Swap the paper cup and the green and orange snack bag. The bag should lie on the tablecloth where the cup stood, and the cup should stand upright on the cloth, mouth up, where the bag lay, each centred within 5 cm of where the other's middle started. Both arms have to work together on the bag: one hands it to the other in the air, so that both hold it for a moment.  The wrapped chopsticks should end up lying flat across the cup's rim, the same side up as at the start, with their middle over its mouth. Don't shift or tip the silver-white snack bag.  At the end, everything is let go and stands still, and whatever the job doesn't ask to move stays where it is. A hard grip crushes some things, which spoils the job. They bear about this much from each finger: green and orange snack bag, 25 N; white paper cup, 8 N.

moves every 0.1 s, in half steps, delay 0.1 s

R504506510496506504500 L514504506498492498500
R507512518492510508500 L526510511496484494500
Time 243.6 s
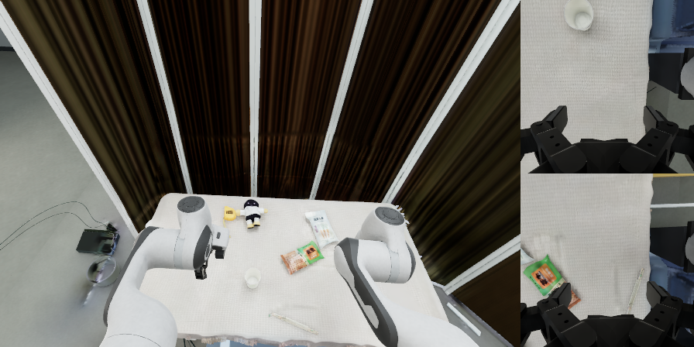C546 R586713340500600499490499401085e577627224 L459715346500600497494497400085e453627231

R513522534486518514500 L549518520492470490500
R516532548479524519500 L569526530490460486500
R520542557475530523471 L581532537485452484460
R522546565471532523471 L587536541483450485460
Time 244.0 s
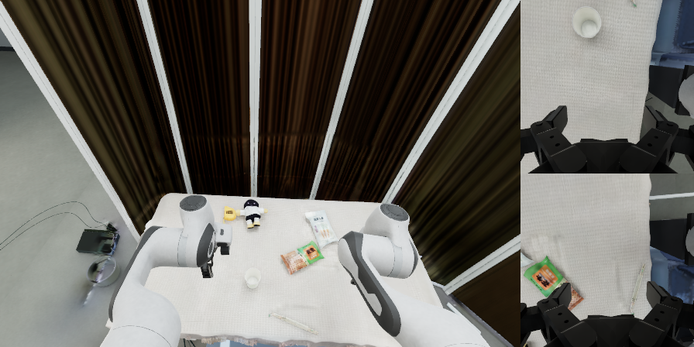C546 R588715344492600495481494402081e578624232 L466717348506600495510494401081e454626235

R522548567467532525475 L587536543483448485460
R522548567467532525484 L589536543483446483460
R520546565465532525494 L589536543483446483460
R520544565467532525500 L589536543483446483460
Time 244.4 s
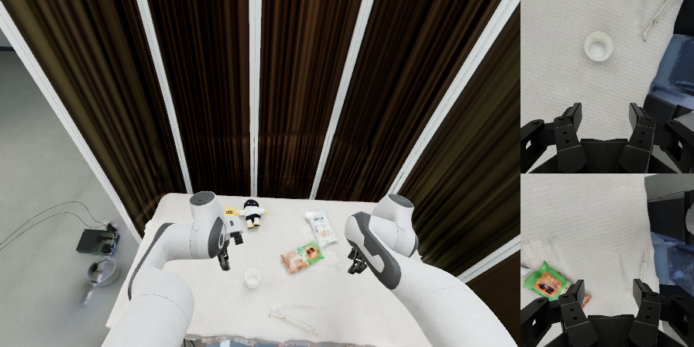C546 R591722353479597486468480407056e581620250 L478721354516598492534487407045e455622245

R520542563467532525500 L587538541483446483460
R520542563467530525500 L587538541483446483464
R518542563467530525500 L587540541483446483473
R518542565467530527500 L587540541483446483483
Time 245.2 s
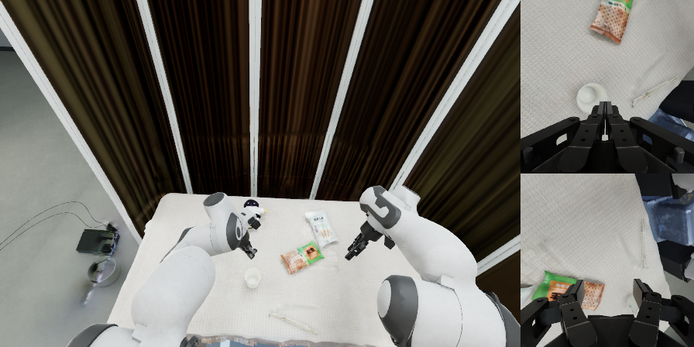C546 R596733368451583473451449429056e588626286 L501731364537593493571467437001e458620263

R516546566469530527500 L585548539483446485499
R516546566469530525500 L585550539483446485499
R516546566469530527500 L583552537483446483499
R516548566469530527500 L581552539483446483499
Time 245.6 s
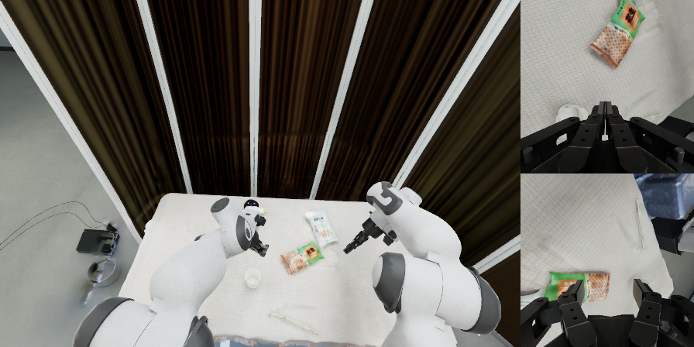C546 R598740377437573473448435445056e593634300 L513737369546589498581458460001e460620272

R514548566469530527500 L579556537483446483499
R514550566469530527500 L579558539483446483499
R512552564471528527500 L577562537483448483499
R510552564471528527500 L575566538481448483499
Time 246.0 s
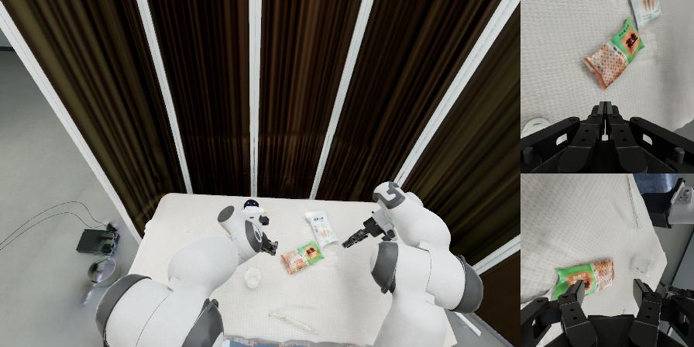C546 R600746385425562475449423462056e599644311 L523744373553585505584448484001e463622281

R506552562471528529500 L571570538481446485499
R502554560471528529500 L569574538483446485499
R498556556473528529500 L565578536486452486499
R494556552473526527500 L561582532486458486499
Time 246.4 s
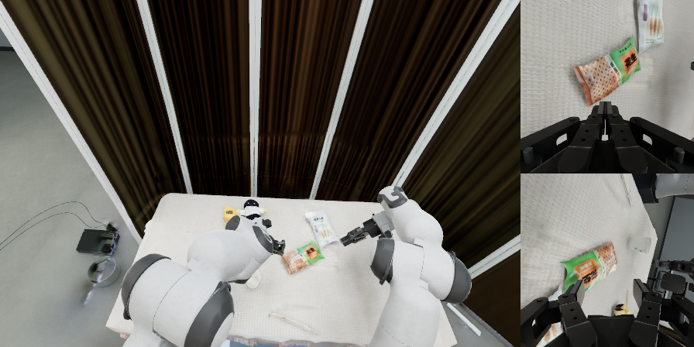C546 R600754392415550481454414479056e605655319 L532753377557581514580441510001e467625291

R493540538481518521500 L543564527490472492499
R489534528485512517500 L533564525494482494499
R485528523488508514500 L527558525498488496499
R481524519488508512500 L525556521500490498499
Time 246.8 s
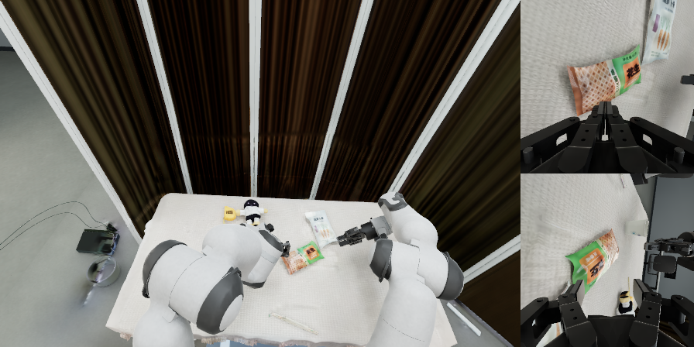C546 R599761396411543485459410490056e609663323 L537761380559579517576439522001e470629300

R484518515490506510500 L521548517500494500499
R486518510492504510500 L518544513
R488516508494502508500 L514540512
R488516508496502506500 L512536510
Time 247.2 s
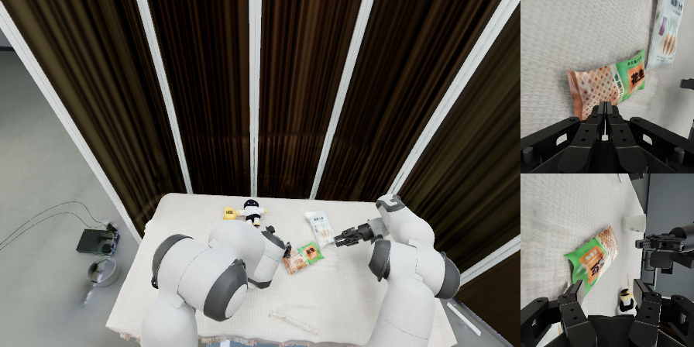C546 R596763397409540486461408493056e609665324 L539766381559579517575439524001e472632305

R488514508496502506500 L510534508
R488516508496502506500 L510534508
R490514508496502504500 L510528506
R490516506 L510528506
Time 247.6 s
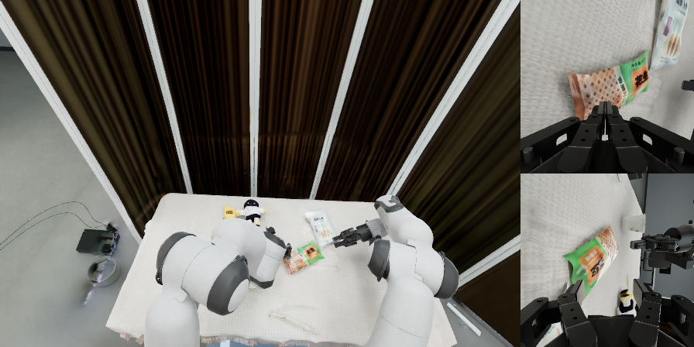C546 R595764397409539485462408493056e609666325 L540769382559579517575438524001e473634308

R490516506 L508526506
R490514506 L508522506
R492512506 L506520504
R494512506 L506516504
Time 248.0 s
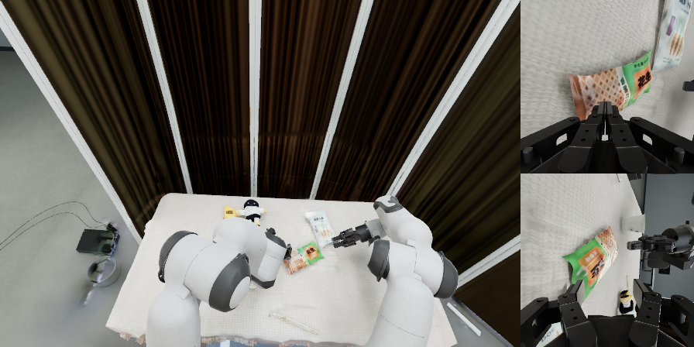C546 R594764397409538485462408493056e609666325 L540771382559579517575438524001e473635310

R494512506 L506514504
R494512506 L506512504
R494512506 L506512504
R496508506 L504512502
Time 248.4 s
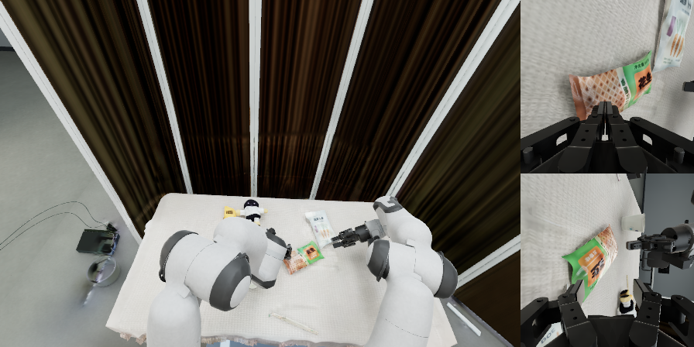C546 R594765397408537485463407494056e609667325 L541771382559579518575439524001e474636310

R500504504 L504510502
R502500504 L502506502
R504498504
R504498504
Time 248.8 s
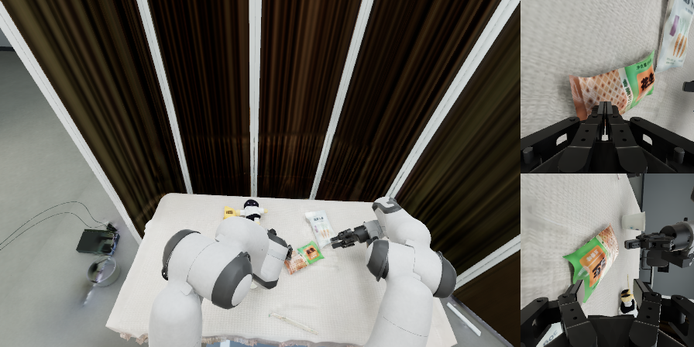C546 R593766397408537485463407495056e609667325 L541773382558579518575439524001e474637311

L498496500
L498496498
L498496498
L498496498
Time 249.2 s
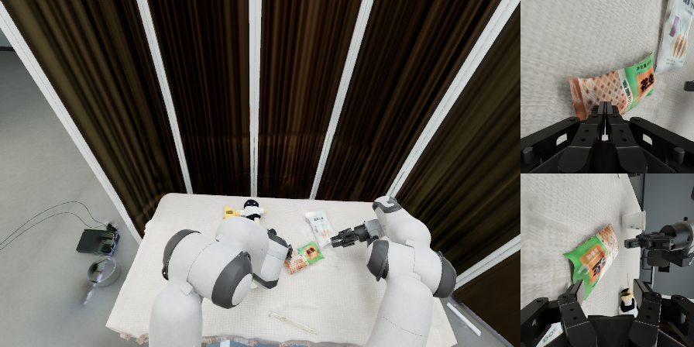C546 R594766398408538486463407495056e609668325 L541773382558579518575439524001e474637311

L498496498
L498496498
L498496498
L498496498
L498496498
L498496498
L498496498
L498498498
L498498496
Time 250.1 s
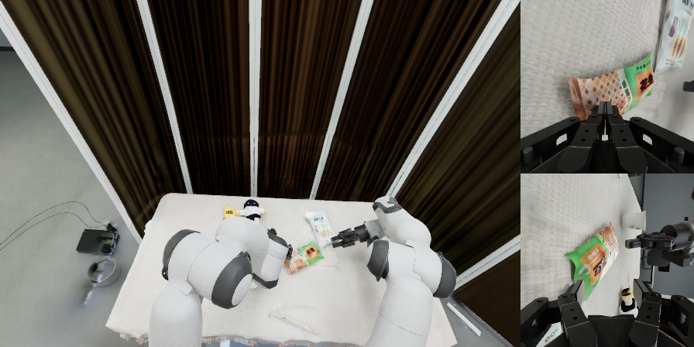C546 R594766398408538486463407495056e609668325 L541772383558579518575439524001e474637311

L498500496
L498500496
L498500496
L496510494
L496520492
L496530492
L496538492
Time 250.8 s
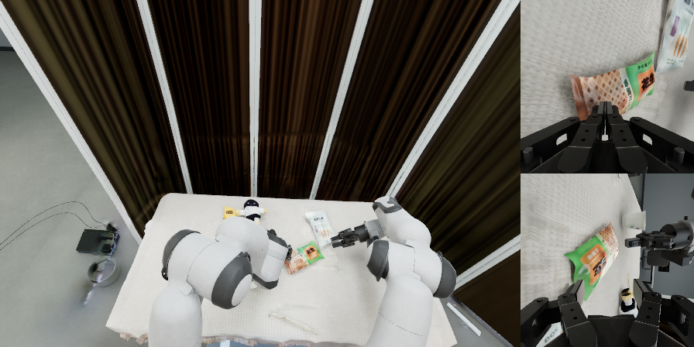C546 R594766398408537486463407495056e609668325 L541773381558579518575439524001e474637311

L498536496
L500538500
L500538504
L500534508
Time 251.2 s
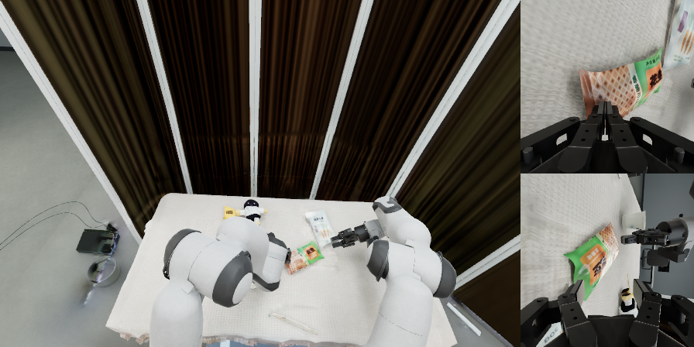C546 R594766398408537486463407495056e609668325 L540777379558579518575439524001e475638313

L500534512
L500534514
L503532516
L503532518
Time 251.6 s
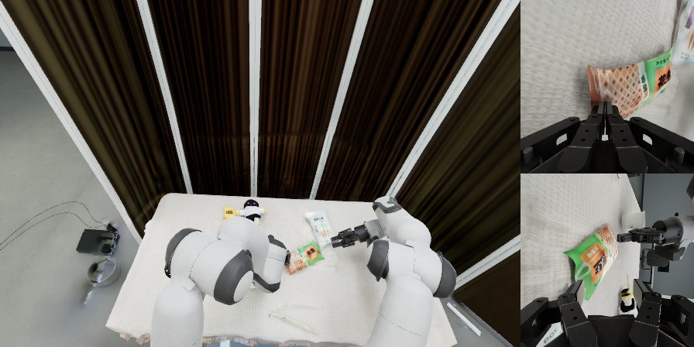C546 R594766398408537486463407495056e609668325 L539779378558579518576439524001e475639314

L505532518
L505530518
L505528518
L507526518
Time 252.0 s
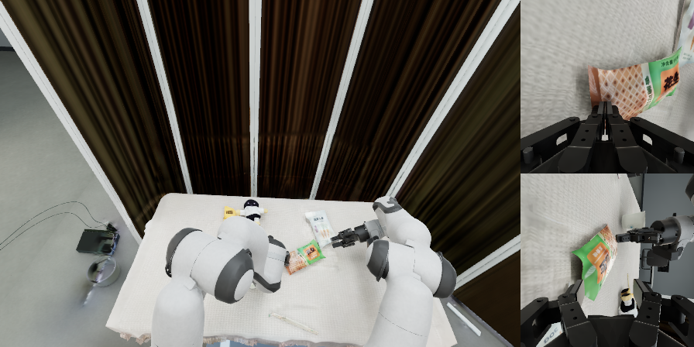C546 R594766398408537486463407495056e609668325 L539780378558579518576439524001e475639315

L507524518
L507522516
L506522514
L506516510
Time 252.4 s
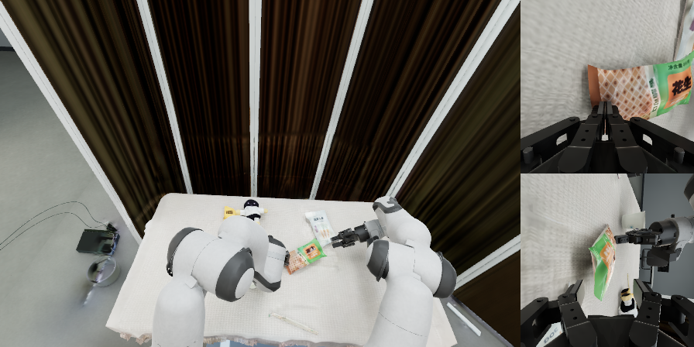C546 R594766398408537486463407495056e609668325 L539782380558579518575439524001e475640316

L506510504
L504508500
L502508496
L500508496
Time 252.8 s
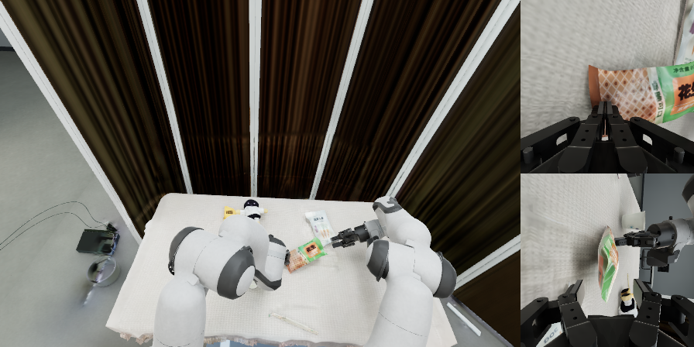C546 R594766398408537486463407495056e609668325 L540782381559579519575438524001e476642317

L500508494
R488504494496502502500 L500508494
R476510491490504504500 L500508494
R457520485486506506500 L500508494
R441528480484508507500 L500508494
R431532482486508506500 L500508494
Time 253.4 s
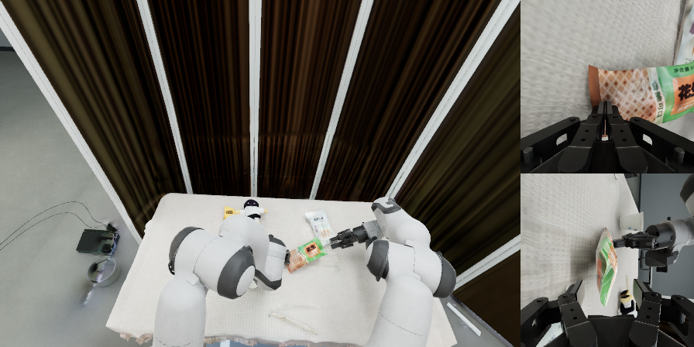C546 R590767396407534484465406498056e609668326 L540782381559579519575438524001e476642317

R426534486490508502500 L500506494
R426534494494510498500 L500506494
R428532496496510496500 L500506494
R434526496498508496500 L500506494
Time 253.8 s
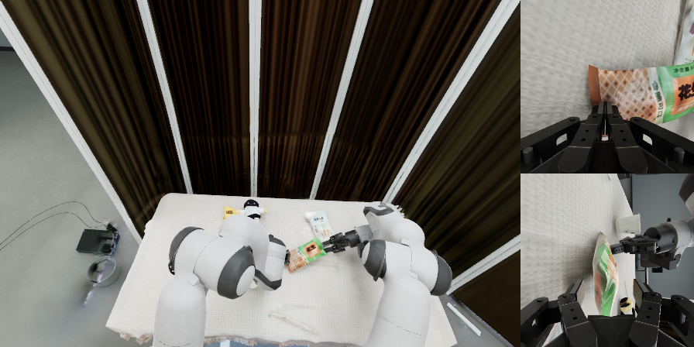C546 R580771393407531483468405502056e606668327 L540782381559579519575438524001e476642317

R440522496498508496500 L500508494
R450516496500508496500 L500508494
R460514497502510496500 L500506494
R472508499502510496472 L500506494
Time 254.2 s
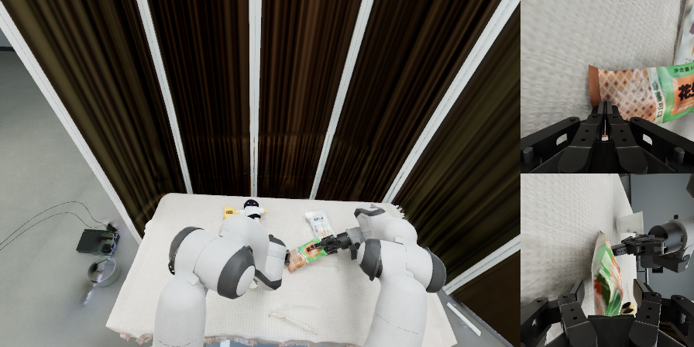C546 R573774393406531482468405503056e604668328 L540782381559579519575438524001e476642317

R482504499502508496472 L500506494
R490502500502508494476 L500506494
R492500500502508494485 L500506494
R492500500502508494495 L494502492
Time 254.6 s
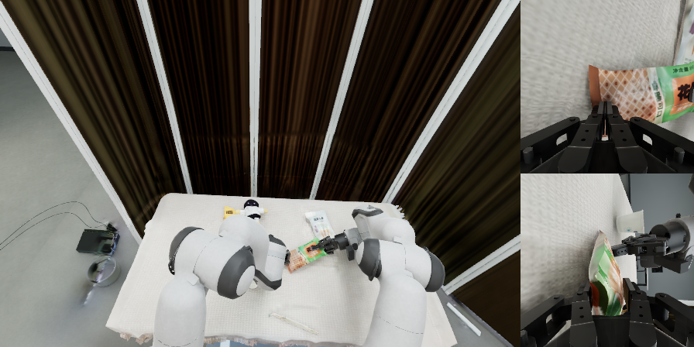C546 R571775392406531482469405503028e603667328 L540782381559579519575438524001e476642317

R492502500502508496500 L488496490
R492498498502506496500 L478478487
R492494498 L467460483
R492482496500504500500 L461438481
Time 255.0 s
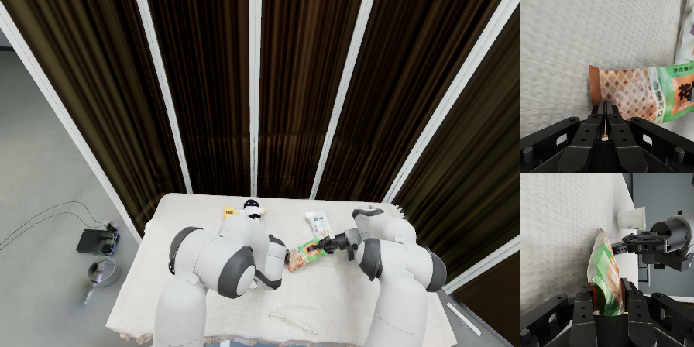C546 R571774393406532486467406503028e602665327 L539782382558579519575439524001e475641316

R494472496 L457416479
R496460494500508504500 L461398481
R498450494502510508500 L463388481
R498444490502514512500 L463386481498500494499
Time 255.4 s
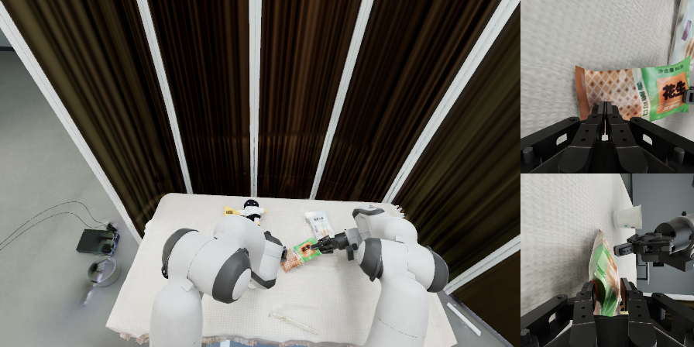C546 R570770393406531488468405503028e602662325 L535774383558579519575439523001e472637312

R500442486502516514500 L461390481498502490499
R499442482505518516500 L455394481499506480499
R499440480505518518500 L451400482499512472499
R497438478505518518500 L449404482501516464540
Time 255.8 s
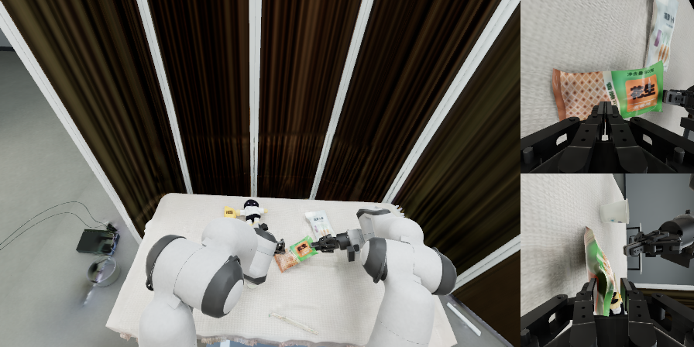C546 R569764392404526497474404504028e602656321 L533761385566573519570431521001e468631304

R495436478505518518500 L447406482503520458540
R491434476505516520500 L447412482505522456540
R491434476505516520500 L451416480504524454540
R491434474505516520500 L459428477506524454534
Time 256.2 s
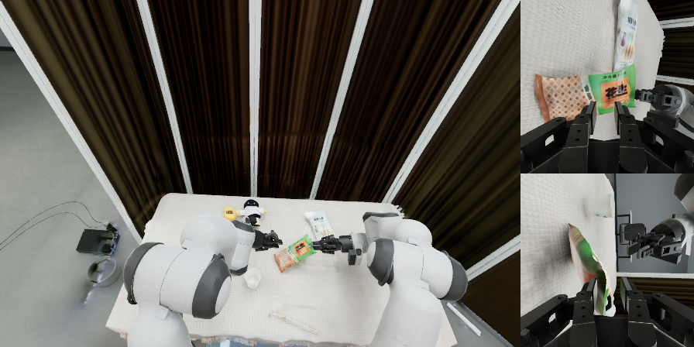C546 R568757389402520506480402504028e602650317 L526749388583554515552416514031e461628301

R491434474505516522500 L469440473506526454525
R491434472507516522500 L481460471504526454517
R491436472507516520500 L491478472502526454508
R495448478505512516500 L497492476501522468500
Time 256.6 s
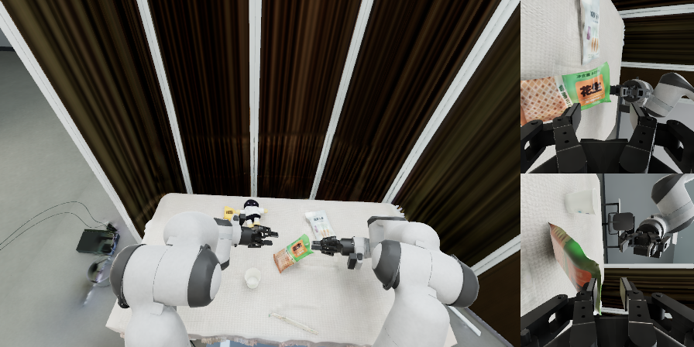C546 R567750386402512514488401503028e602646312 L522741387595530509530405506056e456630305

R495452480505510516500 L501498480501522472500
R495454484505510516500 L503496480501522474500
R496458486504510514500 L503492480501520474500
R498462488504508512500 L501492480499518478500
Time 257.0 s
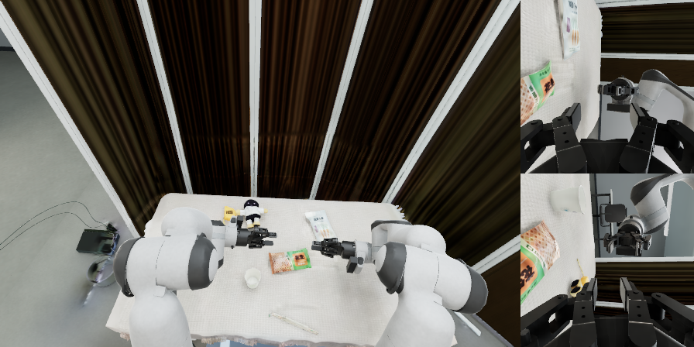C546 R565746383402508520493400502028e602642309 L522741387599516504516401502056e453635313

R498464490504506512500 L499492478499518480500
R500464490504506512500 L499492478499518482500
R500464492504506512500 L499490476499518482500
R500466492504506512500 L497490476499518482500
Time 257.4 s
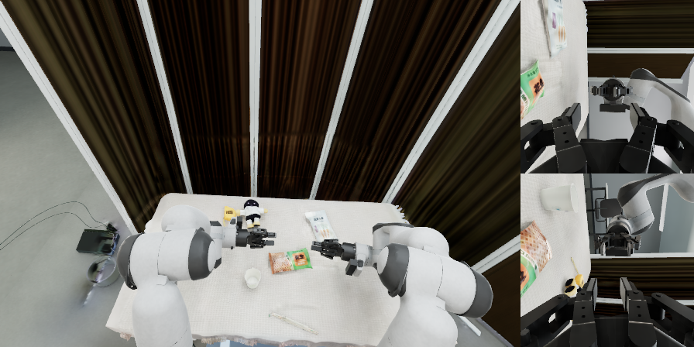C546 R565743382403505523495400502028e601640307 L522741388600506501506400500056e451640319

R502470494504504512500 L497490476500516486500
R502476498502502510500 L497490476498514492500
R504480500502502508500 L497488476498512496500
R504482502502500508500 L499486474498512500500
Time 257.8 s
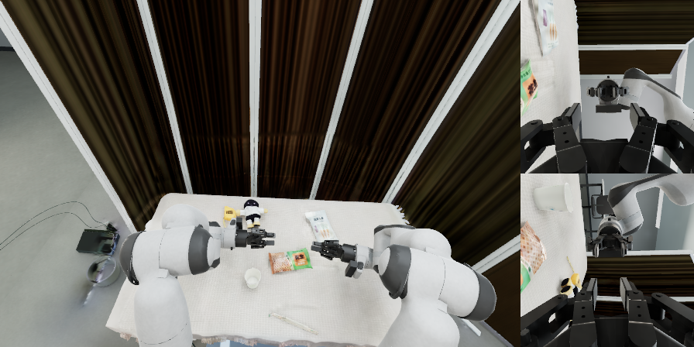C546 R564742381403503525497400502028e601639305 L522742388600500499500400499056e449643322

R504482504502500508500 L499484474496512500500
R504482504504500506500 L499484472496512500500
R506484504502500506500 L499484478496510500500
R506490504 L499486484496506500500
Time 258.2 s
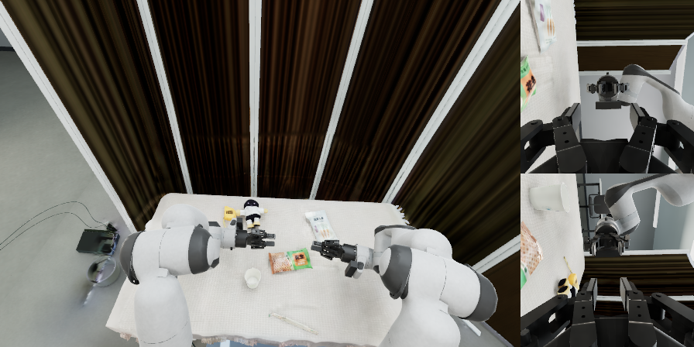C546 R564740381403501525499400501028e602639305 L522741386600499495499400498056e449643322

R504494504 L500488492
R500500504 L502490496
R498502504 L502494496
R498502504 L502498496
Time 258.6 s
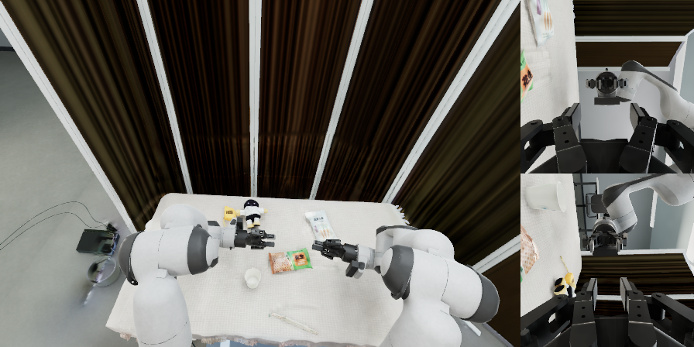C546 R565739381403500525501400500028e602639305 L522740385600499493499400500056e449642321

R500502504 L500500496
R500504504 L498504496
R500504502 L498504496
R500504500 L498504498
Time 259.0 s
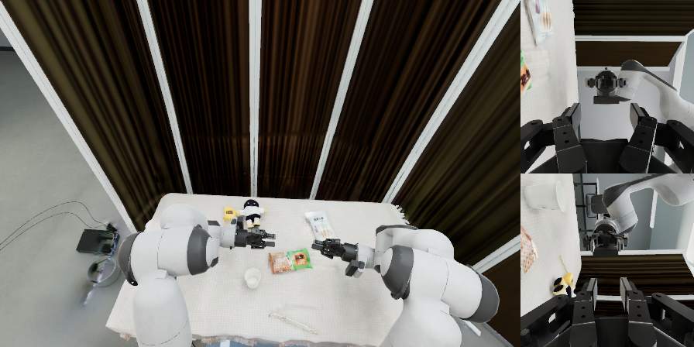C546 R565739381403500525500400500028e602639305 L522740385600499493499400500056e449642321

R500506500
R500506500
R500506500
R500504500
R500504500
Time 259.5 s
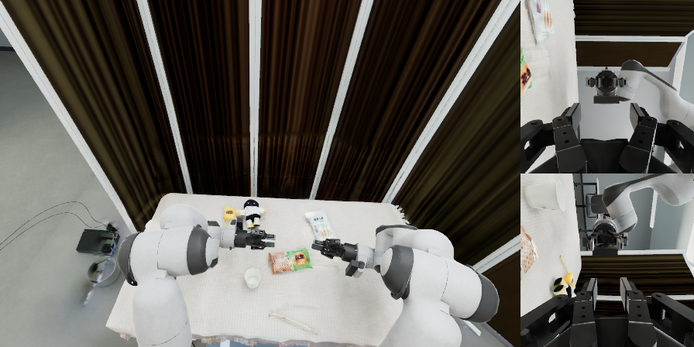C546 R565739381403500525501400500028e602639305 L522740385600499493499400501056e449642321

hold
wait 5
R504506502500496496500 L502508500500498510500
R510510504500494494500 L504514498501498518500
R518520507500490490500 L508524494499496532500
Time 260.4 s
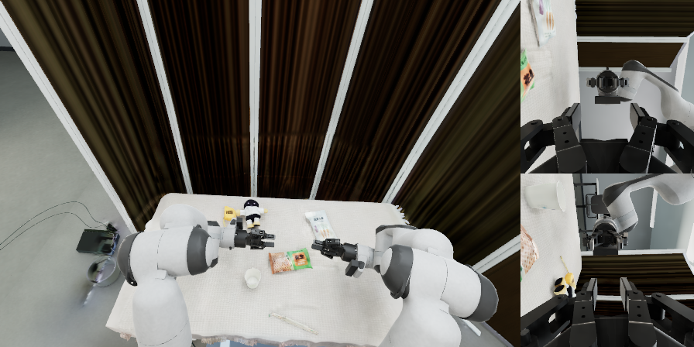C546 R565739382403500525500400500028e602640306 L521741385600503495503400500056e450641320

R524526511500486486500 L512528492499496540500
R528534513499482482528 L514530488498496546460
R531538515499480482528 L514528486496496550460
R531540517499480480524 L512530486494496552460
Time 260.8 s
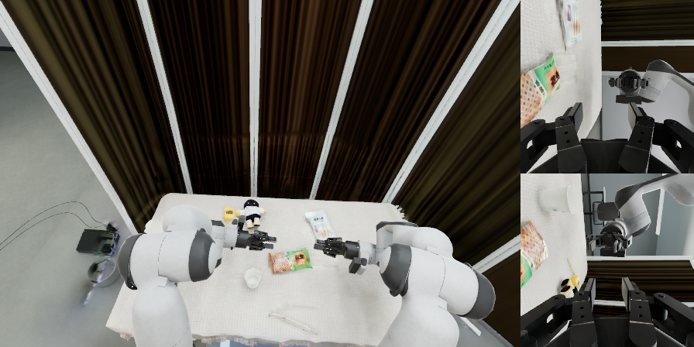C546 R569742383402506518494400500041e603642308 L523747385597524498524403499043e453637315

R531542519499480480516 L510530486494494552460
R531544519499482480507 L508532488494494552466
R531544521499482480500 L508534486494494552475
R531546521499482480500 L508536488494494552484
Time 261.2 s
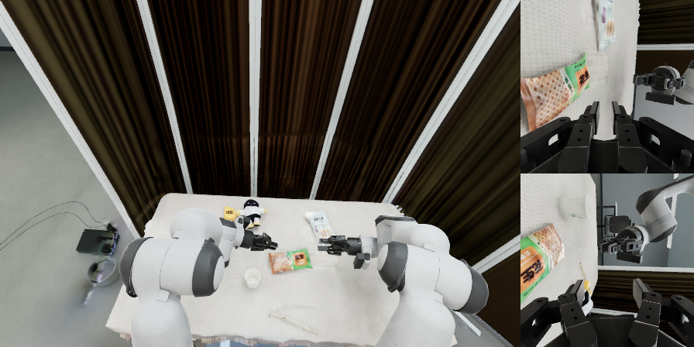C546 R573747385401514509486401500056e604645311 L523753384587550500550413501007e459632308

R531546521499480480500 L508536488494494552494
R531546521499480478500 L508536490494492550500
R531546521499480478500 L508538490496492550500
R529546521499482480500 L506538490496492550500
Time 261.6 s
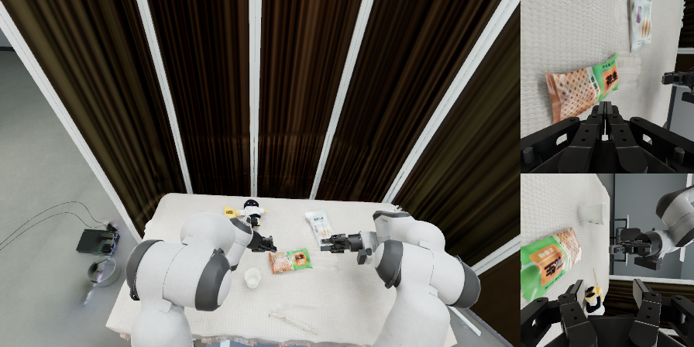C546 R576752387402522499478402498056e605650315 L524759383570571503571430503001e463630304

R527546521499482480500 L506540492496492550499
R525548521501482480500 L506540492494492548499
R523550521501482480500 L506542494496490546499
R519550521501484482500 L504544496495492536499
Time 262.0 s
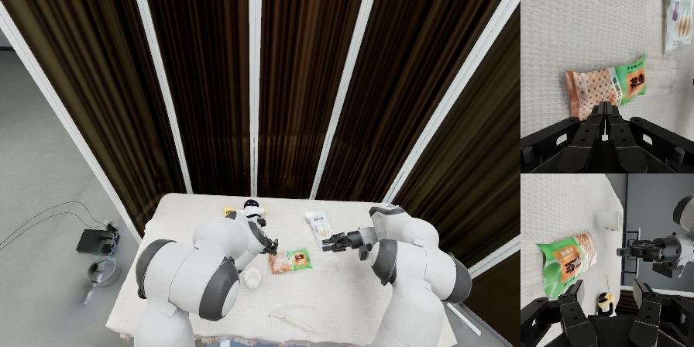C546 R579758389405530491471404496056e605654319 L524764382549587504587451505001e468630302

R513546520501486484500 L502546498495492528499
R511538516500490486500 L500544500495494518499
R504532512500494490500 L498544502494494512499
R502528510502496492500 L500540502494496506499
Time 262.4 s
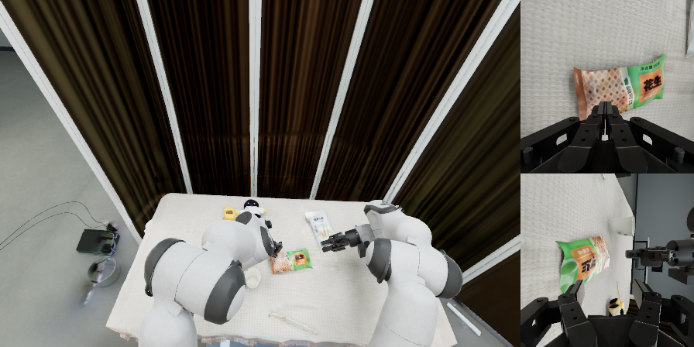C546 R579763391407534485466406495056e604658322 L524767382539592505592460507001e471630302

R502524508502496492500 L502538504496496504499
R502520506502498494500 L504534504496496504499
R500518506502498494500 L506534506
R498518504502498494500 L508532504
